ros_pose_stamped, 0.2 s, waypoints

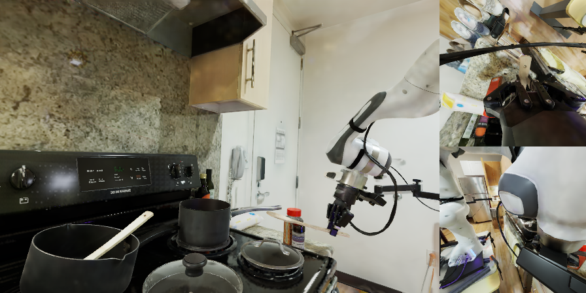R 344 -385 32, 29 14 -95, -43 90 0, 24. Camera 349 513 295, 45 -89 2, -89 -45 5
pose: {position: {x: 0.3437, y: -0.3847, z: 0.0318}, orientation: {x: -0.216, y: 0.963, z: 0.036, w: 0.160}}
gripper: {position: 0.0238}

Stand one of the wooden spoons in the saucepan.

pose: {position: {x: 0.3435, y: -0.3829, z: 0.0331}, orientation: {x: -0.217, y: 0.962, z: 0.039, w: 0.161}}
gripper: {position: 0.0004}
